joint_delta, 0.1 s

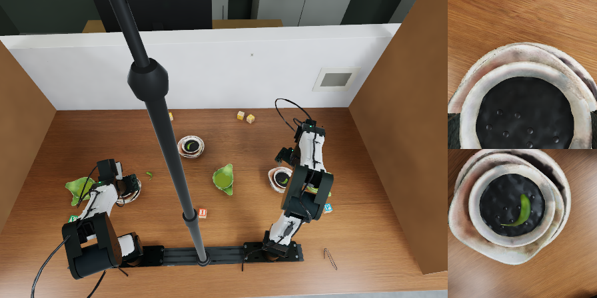R joints -20 96 77 -70 0 19, 281 -352 144, 0 0 -100, -63 -77 0, 100. L joints 17 70 32 -23 -1 -3, 262 332 73, 45 16 -88, 34 -94 0, 88. Camera -175 -49 995, 55 -4 -83, -4 -100 2

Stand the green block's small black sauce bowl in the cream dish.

R500500500500500500501 L499489494508496492488
